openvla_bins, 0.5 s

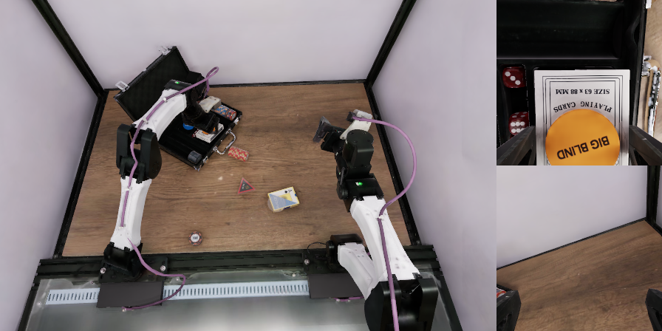R 255 -116 821, 3 -72 69, 96 23 19, 89. L -148 -138 1070, 27 34 90, 84 38 -39, 63. Camera 923, -1 -49 -87

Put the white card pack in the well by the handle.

128 128 128 128 128 128 255 128 128 128 128 128 128 146
